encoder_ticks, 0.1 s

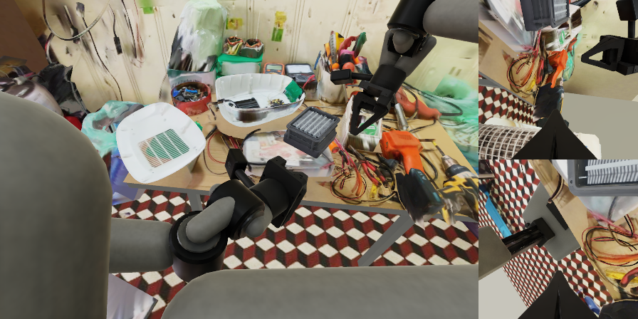R joints -78 41 -69 -75 23 69 -98, 465 -200 163, -40 43 -81, 55 -60 -59, 0. L joints -42 60 -97 -150 114 -41 9, 336 -55 162, 66 -69 -31, 18 -26 95, 0. Torso joints 360. Base. Camera 63 62 500, 69 -1 -73, -2 -100 -1
1161,2518,1266,1198,2314,2828,936,0,1569,2731,946,347,3343,1580,2153,0,360,0,0,2048

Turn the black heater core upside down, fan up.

1161,2518,1265,1198,2314,2828,936,0,1569,2731,946,347,3343,1580,2153,0,360,10,-4,2051
